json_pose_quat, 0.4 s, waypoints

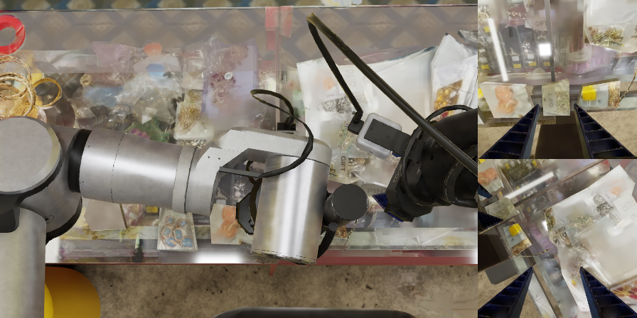R 326 -171 86, 15 34 -93, 89 -45 -2, 67. L 266 -26 34, 9 0 -100, -4 -100 0, 50. Camera 154 4 893, 24 4 -97, 0 -100 -4
{"right": {"position": [0.326, -0.171, 0.086], "rotation": [0.108, -0.837, -0.514, -0.154], "gripper": 0.067}, "left": {"position": [0.266, -0.026, 0.034], "rotation": [0.000, -0.999, 0.020, -0.043], "gripper": 0.050}}

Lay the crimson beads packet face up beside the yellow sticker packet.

{"right": {"gripper": 0.068}, "left": {"position": [0.266, -0.024, 0.037], "gripper": 0.053}}
